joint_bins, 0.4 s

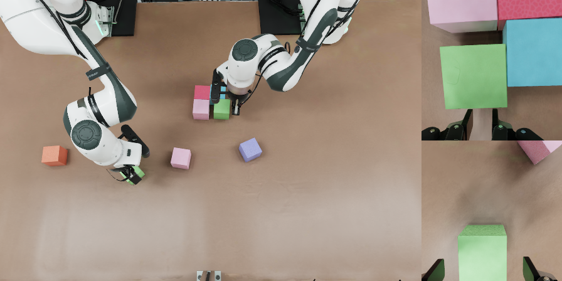R joints 15 36 7 -96 -6 133 -107, 630 -270 78, 0 0 -100, 73 68 0, 89. L joints -27 26 -20 -125 19 149 36, 379 115 42, 0 -1 -100, -99 13 0, 26. Camera 860 28 1034, -33 -1 -94, 0 100 -1

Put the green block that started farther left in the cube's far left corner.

128 128 128 128 128 128 128 255 123 132 129 136 128 124 125 75
